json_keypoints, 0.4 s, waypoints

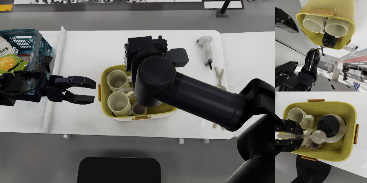R 386 -172 230, -2 14 -99, -98 -18 -1, 8. L 356 -24 259, -4 -96 -29, 25 -29 92, 82. Camera 141 -202 845, 35 5 -94, -1 -100 -5
{"right": {"points": [388.5, -189.6, 349.1, 399.7, -169.8, 230.4, 372.3, -174.9, 230.3]}, "left": {"points": [360.8, 90.3, 294.3, 369.0, -39.3, 306.4, 343.8, -9.5, 212.2]}}

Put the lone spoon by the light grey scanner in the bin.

{"right": {"points": [363.2, -148.7, 348.4, 368.1, -126.6, 230.1, 348.6, -131.0, 230.2]}, "left": {"points": [360.8, 90.2, 294.4, 368.9, -39.4, 306.3, 343.7, -9.4, 212.0]}}
